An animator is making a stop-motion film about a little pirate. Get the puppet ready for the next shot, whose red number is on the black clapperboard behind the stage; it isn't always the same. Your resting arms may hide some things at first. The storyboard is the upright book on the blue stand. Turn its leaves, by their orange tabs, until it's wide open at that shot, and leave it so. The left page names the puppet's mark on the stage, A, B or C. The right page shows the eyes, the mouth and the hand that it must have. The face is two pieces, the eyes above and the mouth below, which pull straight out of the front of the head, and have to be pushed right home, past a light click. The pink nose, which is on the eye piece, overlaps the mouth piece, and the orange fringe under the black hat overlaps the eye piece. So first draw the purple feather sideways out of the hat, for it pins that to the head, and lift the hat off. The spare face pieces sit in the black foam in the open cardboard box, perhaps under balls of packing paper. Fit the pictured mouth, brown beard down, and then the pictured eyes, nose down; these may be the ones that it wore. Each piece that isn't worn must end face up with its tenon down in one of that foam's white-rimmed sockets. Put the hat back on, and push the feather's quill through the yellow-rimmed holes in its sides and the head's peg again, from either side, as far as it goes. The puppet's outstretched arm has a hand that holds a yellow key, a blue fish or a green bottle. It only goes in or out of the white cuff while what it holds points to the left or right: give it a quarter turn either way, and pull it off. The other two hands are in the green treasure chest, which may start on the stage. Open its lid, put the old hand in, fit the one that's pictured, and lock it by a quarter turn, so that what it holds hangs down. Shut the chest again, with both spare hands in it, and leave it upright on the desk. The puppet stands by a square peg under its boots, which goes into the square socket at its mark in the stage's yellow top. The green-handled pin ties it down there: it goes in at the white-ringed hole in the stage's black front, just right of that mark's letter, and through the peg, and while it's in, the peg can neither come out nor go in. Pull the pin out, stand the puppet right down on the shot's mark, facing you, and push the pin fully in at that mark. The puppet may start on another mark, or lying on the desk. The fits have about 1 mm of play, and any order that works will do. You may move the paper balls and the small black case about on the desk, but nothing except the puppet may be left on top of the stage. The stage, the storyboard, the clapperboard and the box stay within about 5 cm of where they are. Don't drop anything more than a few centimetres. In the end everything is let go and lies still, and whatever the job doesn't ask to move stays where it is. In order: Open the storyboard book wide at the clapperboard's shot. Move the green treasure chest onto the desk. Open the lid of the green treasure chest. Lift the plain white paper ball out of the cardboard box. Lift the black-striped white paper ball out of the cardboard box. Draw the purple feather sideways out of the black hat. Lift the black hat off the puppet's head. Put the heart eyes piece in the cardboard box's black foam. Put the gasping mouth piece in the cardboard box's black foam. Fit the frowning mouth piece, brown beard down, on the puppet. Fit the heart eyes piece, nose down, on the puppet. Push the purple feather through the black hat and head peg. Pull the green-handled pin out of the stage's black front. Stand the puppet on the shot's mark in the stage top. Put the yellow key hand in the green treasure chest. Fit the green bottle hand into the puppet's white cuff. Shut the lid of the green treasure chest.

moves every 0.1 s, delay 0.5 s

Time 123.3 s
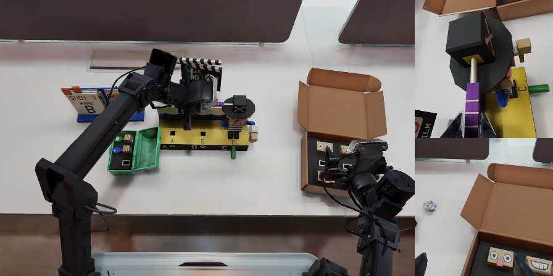C563 R586668329490534593600503509069 L505666360578559519498532405010

L509499500
L509500500500500498500
L510500500
L511500500
L513500499
L516500498
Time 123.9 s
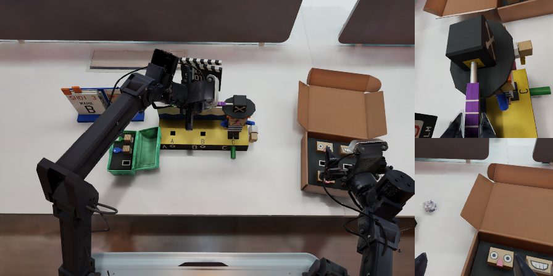C563 R586668329490534593600503509069 L507666360578559519499533405010

L515500496
L513500496
L507501496500503499500
L503503496500503499500
